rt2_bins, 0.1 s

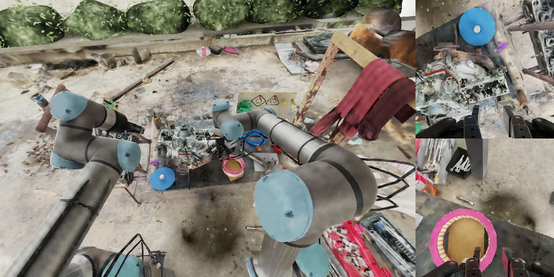R 454 -89 142, -23 -8 -97, -35 94 1, 32. L 479 285 377, 48 -23 -85, 42 91 0, 35. Camera -43 26 924, 63 -4 -77, -8 -100 -2

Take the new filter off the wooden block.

0 128 128 128 128 128 128 162 128 128 128 128 128 128 155
